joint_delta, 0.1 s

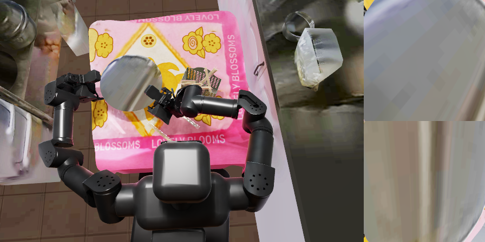R joints -67 -19 90 -95 -83 37 -34, 487 115 57, 54 47 -70, 77 -62 18, 102. L joints -40 49 -33 -63 -3 1 -79, 551 371 70, 21 -50 -84, -98 -13 -17, 105. Camera -4 -8 1244, 29 0 -96, -5 -100 -1

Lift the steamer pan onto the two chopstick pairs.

R483501465473485524490499 L495513512454515527475500
